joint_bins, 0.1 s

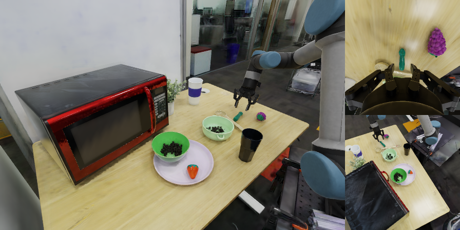R joints -236 -59 93 -103 -75 34, 470 -350 68, 1 43 -90, -100 4 0, 50. Camera 297 569 561, 49 -68 -54, -82 -58 0

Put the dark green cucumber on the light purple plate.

128 129 129 125 128 128 136
